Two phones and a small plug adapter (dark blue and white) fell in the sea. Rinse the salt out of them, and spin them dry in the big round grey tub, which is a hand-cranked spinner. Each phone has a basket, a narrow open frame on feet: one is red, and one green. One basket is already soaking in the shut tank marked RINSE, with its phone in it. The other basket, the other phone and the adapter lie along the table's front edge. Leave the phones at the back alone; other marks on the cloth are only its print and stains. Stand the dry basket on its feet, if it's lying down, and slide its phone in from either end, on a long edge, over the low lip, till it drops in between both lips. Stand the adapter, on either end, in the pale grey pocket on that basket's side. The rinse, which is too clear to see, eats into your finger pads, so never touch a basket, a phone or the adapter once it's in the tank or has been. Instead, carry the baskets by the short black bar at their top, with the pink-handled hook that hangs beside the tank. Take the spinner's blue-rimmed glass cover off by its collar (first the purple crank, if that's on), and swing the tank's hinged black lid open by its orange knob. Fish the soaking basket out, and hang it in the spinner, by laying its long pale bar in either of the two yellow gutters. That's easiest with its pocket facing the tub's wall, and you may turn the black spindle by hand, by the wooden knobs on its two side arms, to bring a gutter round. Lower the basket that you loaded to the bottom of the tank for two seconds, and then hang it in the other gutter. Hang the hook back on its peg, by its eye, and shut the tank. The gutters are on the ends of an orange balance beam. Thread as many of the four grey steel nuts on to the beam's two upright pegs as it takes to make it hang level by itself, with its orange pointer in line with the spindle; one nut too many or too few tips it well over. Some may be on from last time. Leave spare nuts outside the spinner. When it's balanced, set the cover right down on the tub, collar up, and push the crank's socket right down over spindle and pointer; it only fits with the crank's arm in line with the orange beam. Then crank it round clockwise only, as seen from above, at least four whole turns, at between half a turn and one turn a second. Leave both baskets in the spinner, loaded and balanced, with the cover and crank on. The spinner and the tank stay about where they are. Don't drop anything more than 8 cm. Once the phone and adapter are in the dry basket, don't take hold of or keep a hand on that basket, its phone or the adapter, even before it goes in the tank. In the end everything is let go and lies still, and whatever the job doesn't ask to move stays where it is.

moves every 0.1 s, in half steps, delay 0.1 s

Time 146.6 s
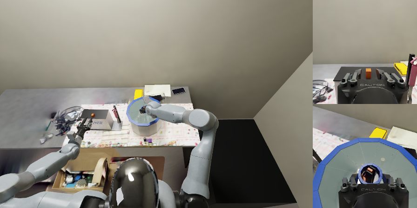C550 R473742436472577558589499545060e559644342 L369732412505521598600499495039e351659269

R501508497
R501504497
R501504497
R501504497
R499504498
R499504498
R499504498
R499504498
R499504498
R501504497
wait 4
R502502499500500500525
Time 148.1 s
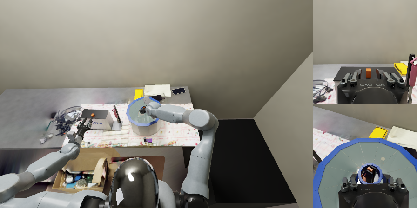C550 R473742436472577558589499545060e559645342 L369732412505521598600499495039e351659269

R502502499500500500525
R500502500500500500522
R500502500500500500508
hold
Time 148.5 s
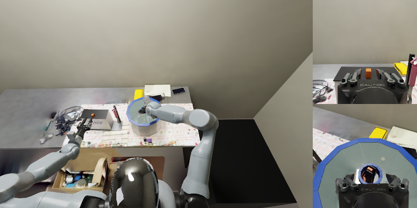C550 R473742436472576558590499545084e559645342 L369732412505521598600499495039e351659269

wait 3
R509480482
R515460466
R524438444502496499500
R529432426500492500500
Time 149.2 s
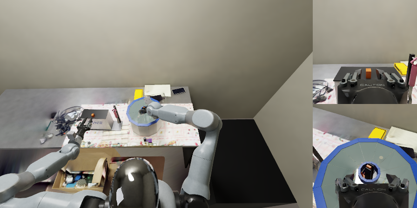C550 R476738431472576558590499545084e564642339 L369732412505521598600499495039e351659269

R540472403503480505500
R544512388504468509500
R553548369502462508500
R548544367502462508500
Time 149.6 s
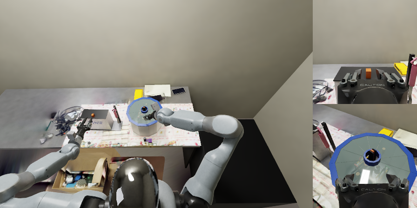C550 R484733413459573555581500559084e583639326 L369732412505521598600499495039e351659269

R549550366502460510500e619558419
R550552372503458512500e613570411
R547572394502454513488
R539584419502450514488
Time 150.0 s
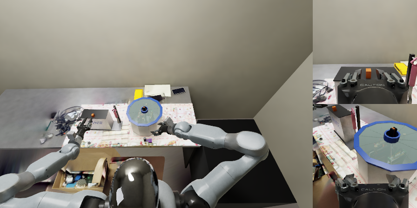C550 R494743387438567541557502582083e604650312 L369732412505521598600499495039e351659269

R535600470502450513484
R529610506503450512490
R523614534507450510482
R520616548507454510486
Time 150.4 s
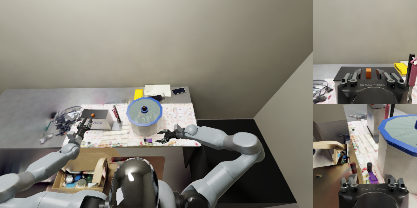C550 R497761380420558514520503598065e605661317 L369732412505521598600499495039e351659269

R514590544505466506485e440582579
R515568537504478503492
R508530523504490503495
R504512514
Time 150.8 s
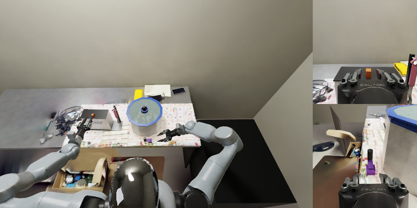C550 R499777386415553497496500600049e594674331 L369732412505521598600499495039e351659269

R502500504
hold
hold
R479512501500498500500
R455526499
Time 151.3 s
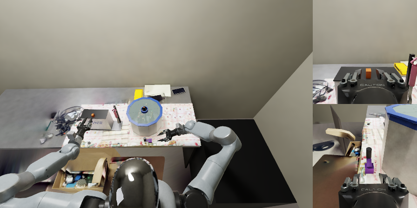C550 R499778387415553497496500600048e593676333 L369732412505521598600499495039e351659269

R429540496498496501500
R420548496498494501500
R437540497
R459526497
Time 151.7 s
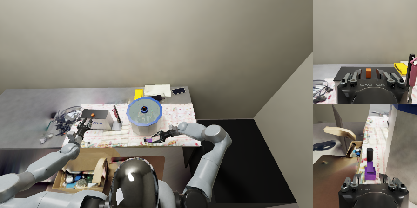C550 R487785386415553494493500600048e585681339 L369732412505521598600499495039e351659269

R486512502499502498460
R494504501499500498460
R499500503500500500463e507506497
R498498501500500500470e507506497
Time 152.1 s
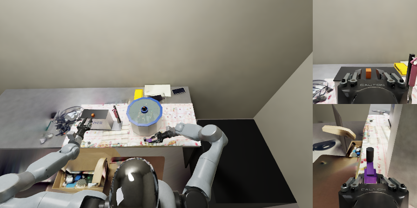C550 R482789386416553494493500600030e582683341 L369732412505521598600499495039e351659269

R501498502500502500470
R500498500500500500470
hold
hold
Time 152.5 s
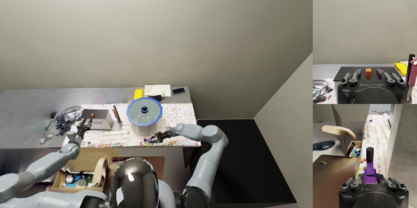C550 R482789386416553494493500600030e583683340 L369732412505521598600499495039e351659269

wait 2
R500480500
R501462497
R504426485
R504402471
R501378479503502501490
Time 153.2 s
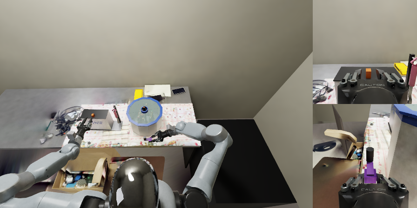C550 R483779384416554494493501600030e587677337 L369732412505521598600499495039e351659269

R495368489
R494362496501502502490
R495364498e538450453
R497368508501504502490e532460456
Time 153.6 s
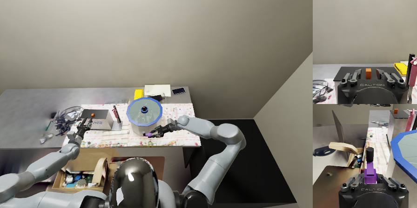C550 R483753382416554495495501600030e595663329 L369732412505521598600499495039e351659269

R495368518
R494398554503506501490
R494426589503508501490
R497468619502510499490
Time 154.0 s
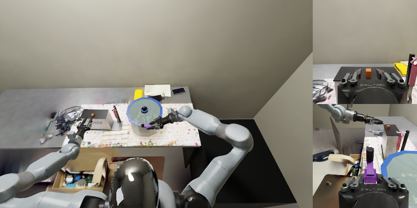C550 R482731389415553498498501600030e596656325 L369732412505521598600499495039e351659269

R497488634502512499490
R499502633500516500490
R500500631500518500490
R501502599500514500490
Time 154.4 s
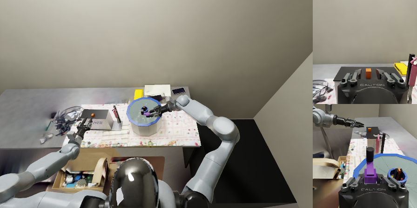C550 R481728414415553505507500600030e586658335 L369732412505521598600499495039e351659269

R503500572502510499490e474524524
R504500536500506500490e492518511
R500498513
hold
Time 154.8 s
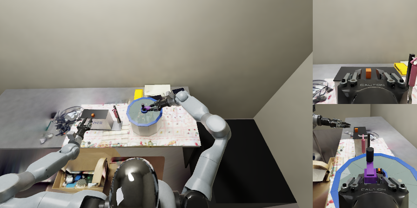C550 R481728426416553511513500599030e580662340 L369732412505521598600499495039e351659269

hold
hold
R487500510
R475502523
R465504530
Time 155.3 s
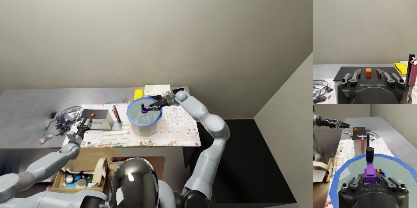C550 R479728427416553510513500599030e578663341 L369732412505521598600499495039e351659269

R467504533
R472502533
R475502532
R487502519
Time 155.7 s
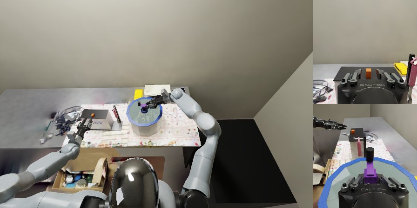C550 R473729432416553510512501599030e570665345 L369732412505521598600499495039e351659269

R497500508
R504500503
hold
hold
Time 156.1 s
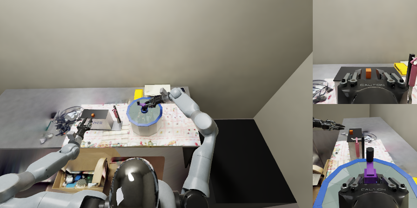C550 R471729435416553510513500599030e567666346 L369732412505521598600499495039e351659269

hold
R502506499
R502512499
R500510500
R501510502
R501512502
R501512502
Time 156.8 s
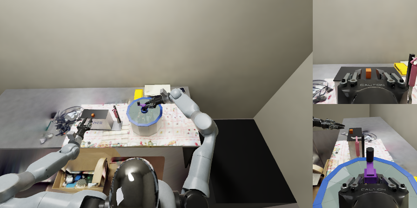C550 R471731435416553510513501599030e567667346 L369732412505521598600499495039e351659269

R500512500
R500514500
R500512500
R500514500
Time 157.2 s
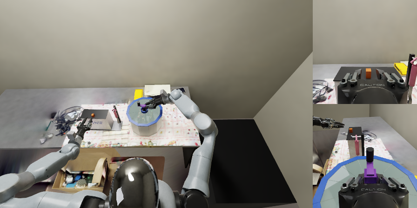C550 R471733435416553511513501599030e567668347 L369732412505521598600499495039e351659269

R500514500
R500512500
R500512500
R500514500
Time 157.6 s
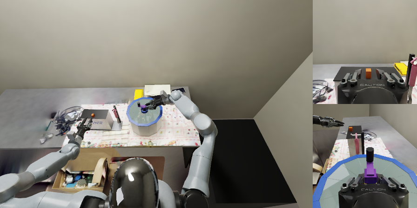C550 R472735435416553511513501599030e567669347 L369732412505521598600499495039e351659269

R500512500
R500508500
R500508500
R500508500
R500508500
R499508498
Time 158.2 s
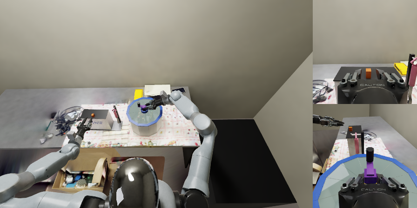C550 R471735435416553511513500599030e567670347 L369732412505521598600499495039e351659269

R500500500
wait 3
R500500500500500500522
R500500500500500500522
R500500500500500500520
R500500500500500500507
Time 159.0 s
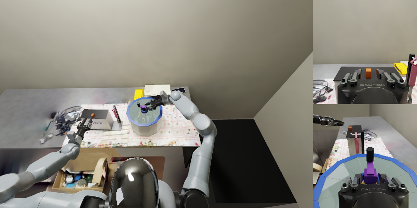C550 R471735435416553511513500599047e567670347 L369732412505521598600499495039e351659269

hold
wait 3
R519480498
R536460496
R521450499503508505500
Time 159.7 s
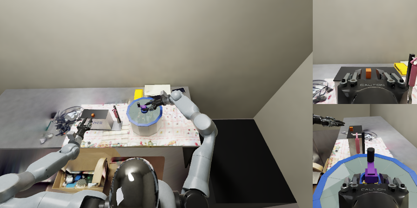C550 R473734434416553510513501599051e568669346 L369732412505521598600499495039e351659269

R491454500502514510500
R442468494502520514500
R410472501505524520500
R421496491502512513500
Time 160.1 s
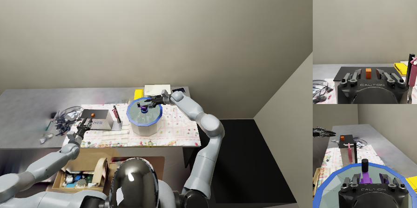C550 R469725437414545524527499596051e574666343 L369732412505521598600499495039e351659269

R446512494
R477510502498500501460
R493500503500500500460
R504498503500500500460
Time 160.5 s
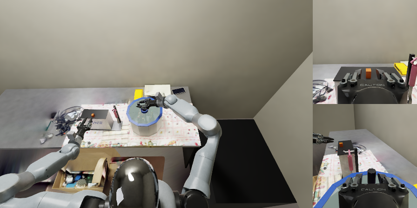C550 R460727436413542527529500596032e572667345 L369732412505521598600499495039e351659269

R503498501500500500478
R503498501500500500480
R500498500500500500480
R500498500500500500480
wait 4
R502498510
R505498520
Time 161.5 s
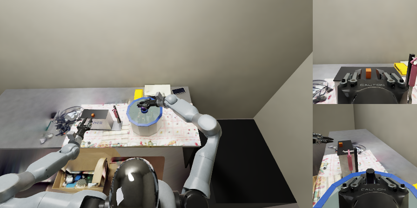C550 R460726437413542526529500596021e571667345 L369732412505521598600499495039e351659269

R519498540
R529500553
R561500549
R588500540
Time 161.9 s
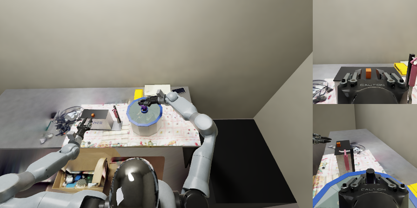C550 R463726443413542525528501596021e569669346 L369732412505521598600499495039e351659269

R595500499
R588504467
R552504431
R519502414
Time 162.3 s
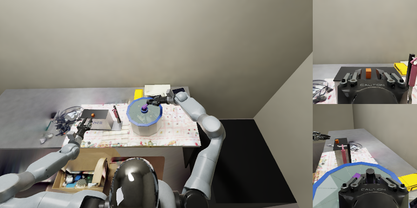C550 R480726441413542527530500596021e578668342 L369732412505521598600499495039e351659269

R478500411
R448500418
R420500447e496502502
R401502474e469510524
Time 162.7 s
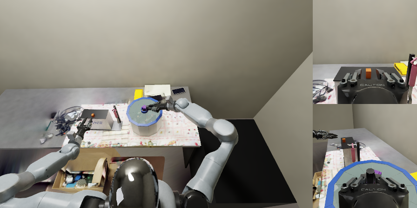C550 R476726427414543528531500595021e587664336 L369732412505521598600499495039e351659269

R410502520
R431502550
R467502575
R494502585
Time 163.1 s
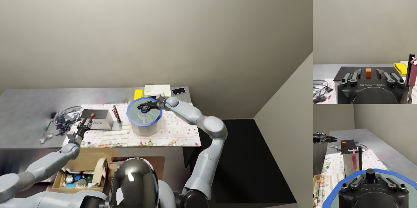C550 R461726432414543527530500596021e577667342 L369732412505521598600499495039e351659269

R532502578
R561500568
R588500536
R598502507
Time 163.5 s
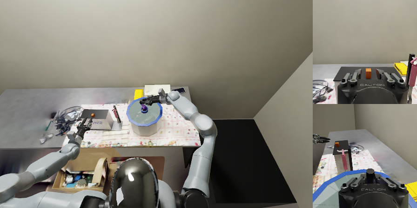C550 R467726445413542526528500596020e570671346 L369732412505521598600499495039e351659269

R583502461
R554502432
R514502414
R483502408
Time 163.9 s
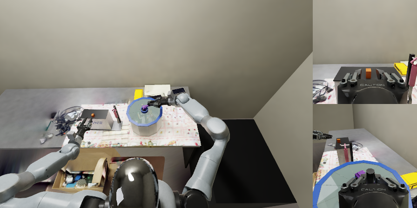C550 R481726437413542527530500595020e582669339 L369732412505521598600499495039e351659269

R446500424
R418500439e500502500
R405502481e467512524
R403502515
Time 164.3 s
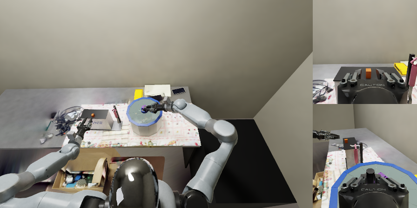C550 R471726425414543527530500595020e587667336 L369732412505521598600499495039e351659269

R435502555
R460502574
R499502582
R530500583
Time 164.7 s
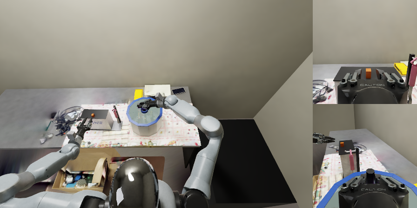C550 R460726436413543526529500596020e574670344 L369732412505521598600499495039e351659269

R564500560
R589500544
R595502499
R587504463
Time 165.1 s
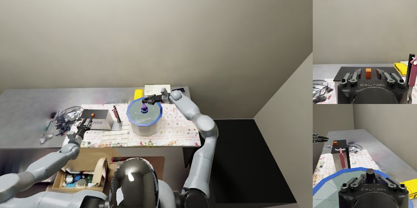C550 R472726445413542526529500596020e572672345 L369732412505521598600499495039e351659269

R549502430
R517500414
R476500412
R445500417
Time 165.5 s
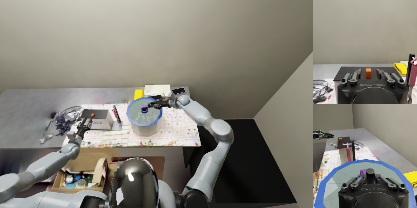C550 R482726435414542528530500595020e586669337 L369732412505521598600499495039e351659269

R417500446
R397502469e467508524
R410502520e444518540
R431502550
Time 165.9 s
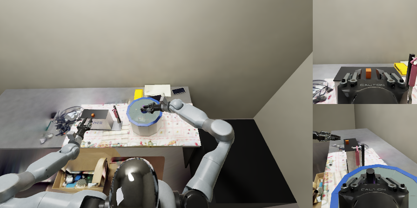C550 R466726426414543527530500595020e584668338 L369732412505521598600499495039e351659269

R464502574
R494502585
R533502575
R562500566
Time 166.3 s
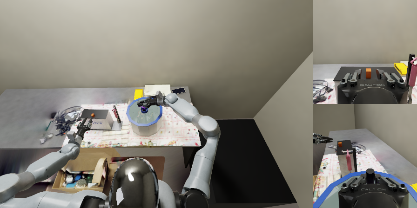C550 R460726438413543526529500596020e572672345 L369732412505521598600499495039e351659269

R585500535
R599502508
R583502461
R556502431
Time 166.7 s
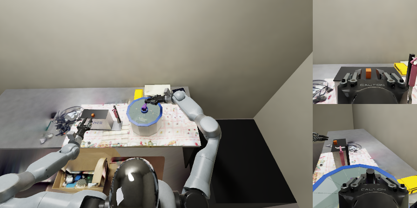C550 R477726444413542527530500596020e576673343 L369732412505521598600499495039e351659269

R514502414
R483502408
R445502426
R418502439
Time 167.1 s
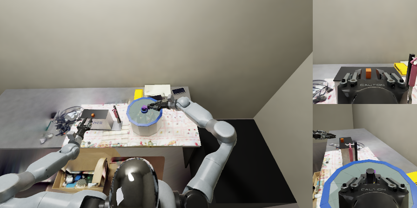C550 R480726430414542528531500595020e588670336 L369732412505521598600499495039e351659269

R404502479
R405502514
R437502554e432522543
R460502574e426528544
